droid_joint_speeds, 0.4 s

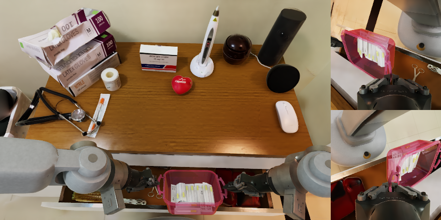R joints -70 19 -6 124 -42 28 -43, 234 -162 -101, 4 51 -86, 34 80 49, 8. L joints -13 -31 99 -128 26 7 29, 243 59 -90, 5 -50 -86, -31 81 -49, 6. Camera 113 38 627, 49 0 -87, 1 -100 1

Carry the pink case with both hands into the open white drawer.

[0.03, 0.20, -0.07, -0.23, -0.17, 0.10, 0.05, 1.00, 0.15, -0.15, 0.00, 0.23, 0.03, 0.00, -0.14, 1.00]
